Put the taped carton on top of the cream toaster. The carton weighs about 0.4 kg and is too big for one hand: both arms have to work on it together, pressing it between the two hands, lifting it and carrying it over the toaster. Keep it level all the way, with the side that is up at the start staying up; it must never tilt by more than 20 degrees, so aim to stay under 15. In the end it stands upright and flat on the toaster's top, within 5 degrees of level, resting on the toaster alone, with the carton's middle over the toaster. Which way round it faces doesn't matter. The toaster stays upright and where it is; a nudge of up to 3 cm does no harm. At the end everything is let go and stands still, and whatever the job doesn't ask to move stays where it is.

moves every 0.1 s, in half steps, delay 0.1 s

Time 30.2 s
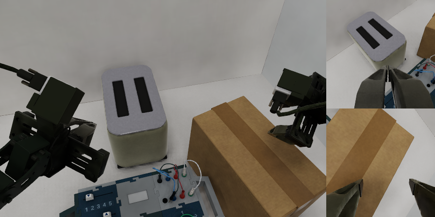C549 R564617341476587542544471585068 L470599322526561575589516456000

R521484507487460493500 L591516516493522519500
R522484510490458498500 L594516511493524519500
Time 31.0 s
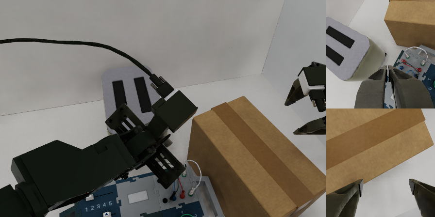C549 R573618342461591515492481598068 L501613323526575561566532432000

R521504507504458516500 L588522485501520515500
R521508507506460518500 L587524480501518515500
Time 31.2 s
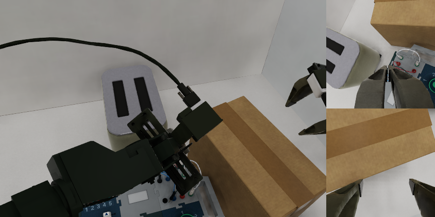C549 R575619342455589510480480596068 L509618322525578558559535428000

R521512507508460518500 L586520478502518515500
R519514507512464519500 L578518476503516513500
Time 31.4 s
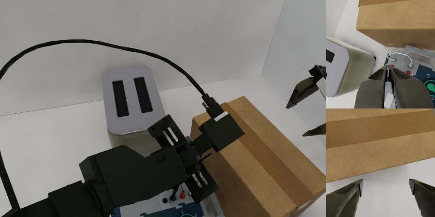C549 R577622343450586505469477592068 L516622320523580556552538424000

R519514507512470517500 L569512478504514509500
R515508508511478515500 L551502484505510505500
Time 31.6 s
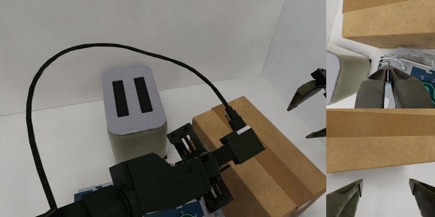C549 R579624343445583502461472588068 L522626317522581555546541421000

R511504507510484511500 L540496487503508503500
R505496505507490506500 L524486496
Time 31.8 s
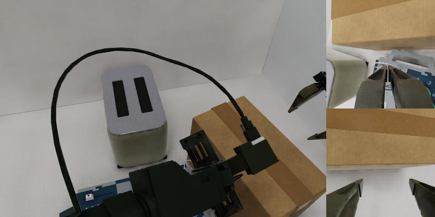C549 R580626343442581501458469585068 L525628316521581554543542420000

R501490504503496503500 L513476499503500495500
R499488504 L508472502503500495500
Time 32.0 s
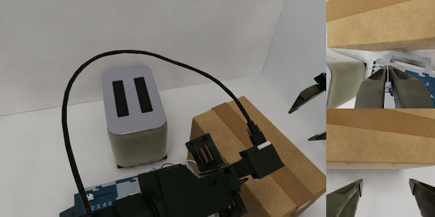C549 R580626343441581500457468585068 L526629315520582554542543420000

R499488504 L508472502504500493500
R499488504 L508472502504500493500
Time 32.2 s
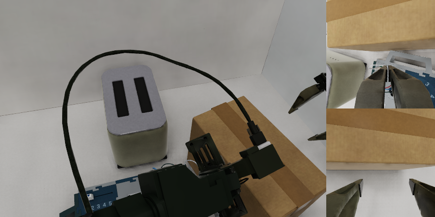C549 R580626343441580500457468585068 L526629315521581554542543420000

R499488504 L506472501503500495500
R499490504 L503472503503500495500
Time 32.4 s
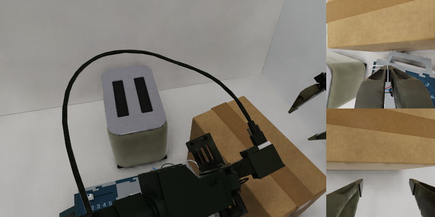C549 R580626344440580500457468584068 L526628315521581554542543420000

R500492502 L504478499
R498494500 L504482499
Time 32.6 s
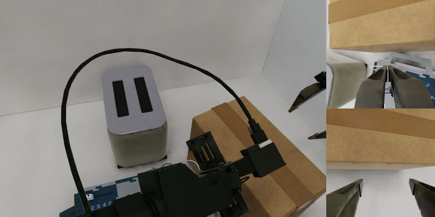C549 R580625344440580500457468584068 L527627316522581555542543420000

R500496500 L502488500
L500494500
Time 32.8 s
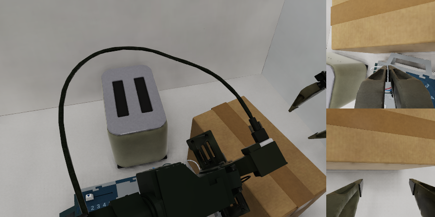C549 R580625344440580501457467584068 L527626315522580555543543420000

hold
hold
